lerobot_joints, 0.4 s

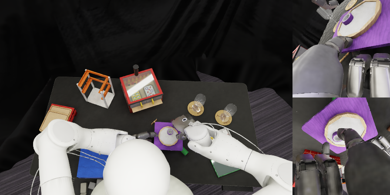R joints 90 -60 -18 116 -97 17 -28, 414 -146 129, 1 2 -100, -99 -17 -2, 29, tips -49 -79 199, -46 -114 197, -28 -76 99, -8 -78 93, 10 -84 81. L joints 90 -22 -46 94 61 -9 6, 407 -51 77, 25 -97 -7, -7 6 -100, 4, tips -37 93 193, -37 104 193, -19 77 101, 2 79 94, 20 86 84. Camera 63 -15 1165, 46 2 -89, 4 -100 -1
{"right_j1.pos": 89.9, "right_j2.pos": -60.5, "right_j3.pos": -18.0, "right_j4.pos": 115.8, "right_j5.pos": -96.9, "right_j6.pos": 16.7, "right_j7.pos": -28.3, "right_grip.pos": 30, "right_thumb_x.pos": -48.9, "right_thumb_y.pos": -79.0, "right_thumb_z.pos": 198.8, "right_index_x.pos": -46.1, "right_index_y.pos": -114.2, "right_index_z.pos": 196.7, "right_middle_x.pos": -27.8, "right_middle_y.pos": -76.1, "right_middle_z.pos": 99.2, "right_ring_x.pos": -7.7, "right_ring_y.pos": -78.0, "right_ring_z.pos": 92.5, "right_little_x.pos": 10.1, "right_little_y.pos": -84.4, "right_little_z.pos": 81.4, "left_j1.pos": 90.4, "left_j2.pos": -21.6, "left_j3.pos": -45.7, "left_j4.pos": 94.2, "left_j5.pos": 60.9, "left_j6.pos": -8.6, "left_j7.pos": 6.0, "left_grip.pos": 4, "left_thumb_x.pos": -37.3, "left_thumb_y.pos": 92.7, "left_thumb_z.pos": 192.8, "left_index_x.pos": -37.1, "left_index_y.pos": 104.0, "left_index_z.pos": 193.0, "left_middle_x.pos": -18.6, "left_middle_y.pos": 77.3, "left_middle_z.pos": 100.8, "left_ring_x.pos": 1.5, "left_ring_y.pos": 79.3, "left_ring_z.pos": 94.3, "left_little_x.pos": 19.6, "left_little_y.pos": 85.6, "left_little_z.pos": 83.6}

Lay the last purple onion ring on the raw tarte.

{"right_j1.pos": 78.7, "right_j2.pos": -78.4, "right_j3.pos": -20.5, "right_j4.pos": 111.6, "right_j5.pos": -87.0, "right_j6.pos": -9.0, "right_j7.pos": -19.8, "right_grip.pos": 33, "right_thumb_x.pos": -48.8, "right_thumb_y.pos": -79.3, "right_thumb_z.pos": 198.7, "right_index_x.pos": -45.8, "right_index_y.pos": -113.4, "right_index_z.pos": 196.4, "right_middle_x.pos": -27.8, "right_middle_y.pos": -76.1, "right_middle_z.pos": 99.1, "right_ring_x.pos": -7.8, "right_ring_y.pos": -78.1, "right_ring_z.pos": 92.5, "right_little_x.pos": 10.1, "right_little_y.pos": -84.4, "right_little_z.pos": 81.4, "left_j1.pos": 90.4, "left_j2.pos": -21.6, "left_j3.pos": -45.7, "left_j4.pos": 94.2, "left_j5.pos": 60.9, "left_j6.pos": -8.6, "left_j7.pos": 6.0, "left_grip.pos": 0, "left_thumb_x.pos": -37.6, "left_thumb_y.pos": 92.0, "left_thumb_z.pos": 193.2, "left_index_x.pos": -37.3, "left_index_y.pos": 104.7, "left_index_z.pos": 193.3, "left_middle_x.pos": -18.6, "left_middle_y.pos": 77.3, "left_middle_z.pos": 100.8, "left_ring_x.pos": 1.5, "left_ring_y.pos": 79.3, "left_ring_z.pos": 94.2, "left_little_x.pos": 19.6, "left_little_y.pos": 85.6, "left_little_z.pos": 83.6}
